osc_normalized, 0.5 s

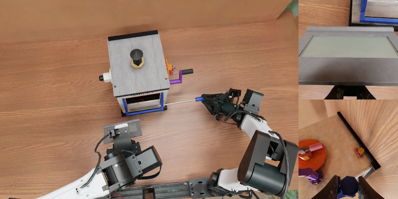R 336 -252 107, 61 69 -40, -51 -4 -86, 16. L 173 73 188, 58 8 -81, 14 -99 0, 16. Camera 54 -9 947, 34 -2 -94, -9 -100 -1

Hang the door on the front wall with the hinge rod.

[-0.004, 0.001, -0.001, 0.000, 0.000, 0.000, 1.00, 0.031, -0.322, -0.077, 0.054, -0.080, 0.035, 1.00]
